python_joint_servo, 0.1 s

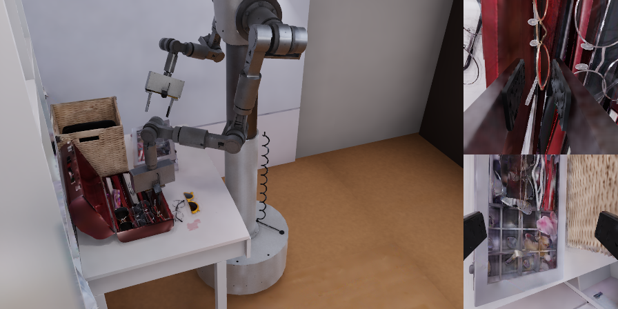R joints 101 -73 -107 -110 31 84 -66, 352 -201 207, 40 35 -85, 91 -5 41, 94. L joints -99 -98 118 -82 3 93 -132, 445 282 70, 1 0 -100, 97 23 1, 22. Torso joints 428. Base. Camera 555 1777 1303, -23 -79 -56, -96 27 0
right.servo_j([1.761, -1.272, -1.873, -1.923, 0.538, 1.460, -1.156])
right.gripper.move(0.094)
left.servo_j([-1.724, -1.702, 2.061, -1.436, 0.050, 1.624, -2.305])
left.gripper.move(0.022)
torso.move(0.428)
base.move(0.000, 0.000, 0.000)

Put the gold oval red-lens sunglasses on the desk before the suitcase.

left.servo_j([-1.724, -1.676, 2.094, -1.399, 0.023, 1.580, -2.335])
left.gripper.move(0.020)
